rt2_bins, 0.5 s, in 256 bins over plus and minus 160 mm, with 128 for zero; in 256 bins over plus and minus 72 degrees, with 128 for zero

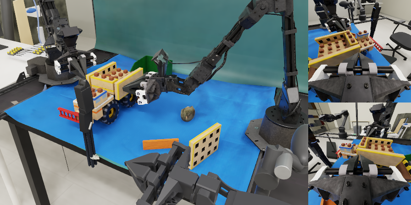R -136 15 138, -25 96 -14, 97 25 1, 0. L -135 197 140, -41 -85 -35, -90 43 0, 0. Camera -777 -448 546, 75 42 -51, 49 -87 0

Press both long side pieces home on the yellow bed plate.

0 126 133 128 128 128 128 255 126 124 126 128 128 128 255
